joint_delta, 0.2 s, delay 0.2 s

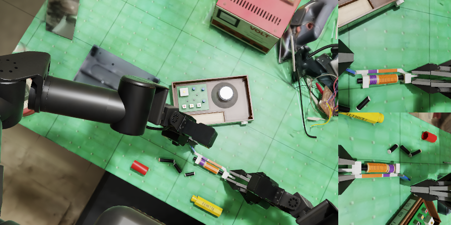R joints -26 -56 78 -92 -18 -3 32, 272 -137 32, -1 71 -70, 100 1 0, 16. L joints -43 38 -87 -104 23 41 -24, 313 16 48, 0 -51 -86, -100 -1 0, 0. Camera 202 35 1059, 14 8 -99, 48 -88 0

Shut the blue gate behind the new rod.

R502500499499498502495484
